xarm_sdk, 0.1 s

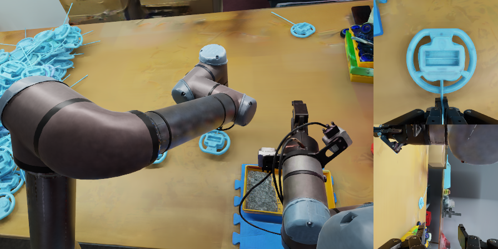R 481 -142 272, 98 -8 -16, 17 4 98, 52. L 622 75 42, -1 0 -100, 23 97 0, 4. Camera 4 -14 839, 60 20 -77, 12 -98 -16
right.set_servo_cartesian([481.1, -141.6, 272.1, 99.5, 3.3, 86.0])
right.set_gripper_position(506)
left.set_servo_cartesian([622.2, 75.0, 42.2, 179.9, -0.7, 166.6])
left.set_gripper_position(41)

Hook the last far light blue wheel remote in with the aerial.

right.set_servo_cartesian([481.1, -141.5, 272.0, 99.4, 3.3, 85.9])
right.set_gripper_position(504)
left.set_servo_cartesian([632.1, 39.6, 123.7, 180.7, -3.0, 174.3])
left.set_gripper_position(1)
